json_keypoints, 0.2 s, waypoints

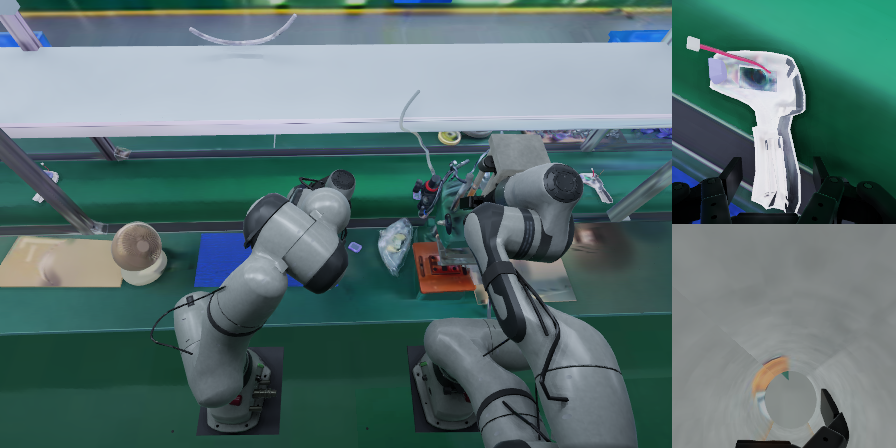R 343 -361 390, 46 -1 -89, -1 -100 1, 88. L 531 42 15, 22 13 -97, 51 -86 0, 66. Camera -200 38 1215, 51 -2 -86, -1 -100 2
{"right": {"points": [287.2, -359.1, 496.5, 343.1, -306.6, 389.5, 342.3, -414.8, 390.8]}, "left": {"points": [504.2, 26.9, 130.7, 552.8, 5.2, 14.8, 509.1, 79.8, 14.7]}}

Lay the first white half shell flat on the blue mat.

{"left": {"points": [503.9, 26.8, 129.5, 541.6, 24.7, 13.6, 520.1, 61.2, 13.7]}}
